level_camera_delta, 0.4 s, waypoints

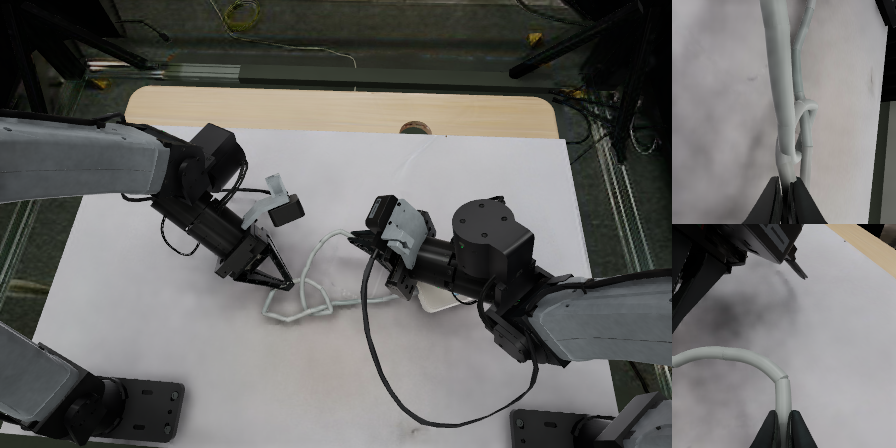R 16 497 179, -83 38 41, 42 -6 91, 6. L -88 517 128, 68 57 -46, 23 -76 -60, 6. Camera 558, -3 93 38, 100 3 0

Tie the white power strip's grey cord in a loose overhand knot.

R506510494498503497494 L507495503504501497494
